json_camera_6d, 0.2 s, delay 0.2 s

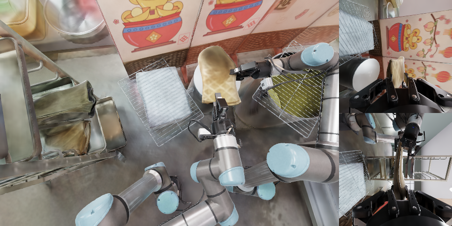R 265 -172 667, -99 14 -2, -1 -21 -98, 35. L 194 -59 622, 0 -87 50, -4 -50 -87, 40. Camera 1302, 6 -22 -97
{"right": {"position": [0.265, -0.172, 0.667], "rotation": [0.142, 0.968, -0.207, -0.010, -0.208, -0.978], "gripper": 0.035}, "left": {"position": [0.194, -0.059, 0.622], "rotation": [-0.999, 0.017, 0.034, -0.038, -0.498, -0.866], "gripper": 0.040}}

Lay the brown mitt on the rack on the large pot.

{"right": {"position": [0.265, -0.172, 0.668], "rotation": [0.144, 0.968, -0.208, -0.009, -0.209, -0.978], "gripper": 0.000}, "left": {"position": [0.195, -0.047, 0.618], "rotation": [-0.999, 0.023, 0.033, -0.040, -0.503, -0.863], "gripper": 0.040}}
